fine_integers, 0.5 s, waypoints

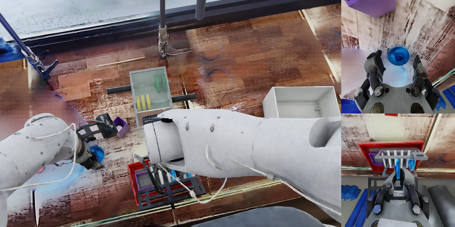R 352 -1 118, 0 1 -100, 5 -100 -1, 8. L 462 218 15, 7 -20 -98, -94 -34 1, 78. Camera 188 38 898, 37 -8 -92, -21 -98 0
35231,-134,11808,-31349,-727,-28,846,46178,21829,1460,24609,-17215,2592,7778

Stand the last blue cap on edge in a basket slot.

35175,-189,8452,-31394,-746,-47,0,46295,21817,1157,24659,-17259,2546,1672
